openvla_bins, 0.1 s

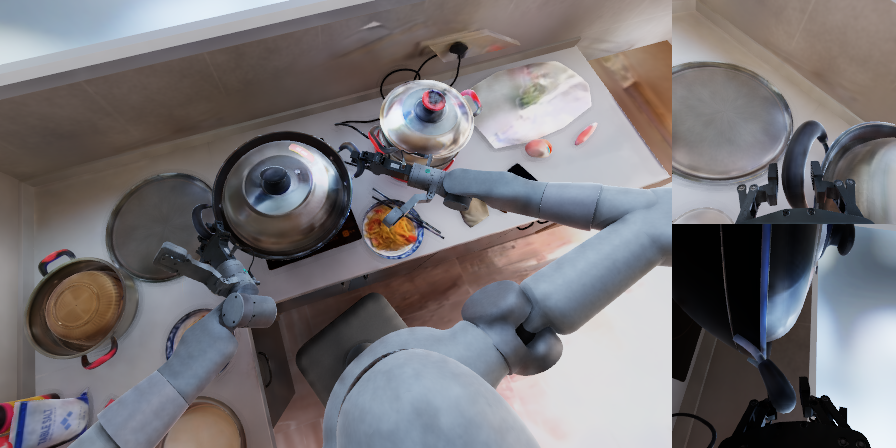R 53 -164 777, -93 -32 17, -11 -19 -97, 21. L -301 24 731, -58 -53 62, 56 -81 -16, 31. Camera 931, 0 -31 -95

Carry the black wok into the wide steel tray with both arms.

124 128 128 128 128 128 0 123 127 128 128 129 129 0
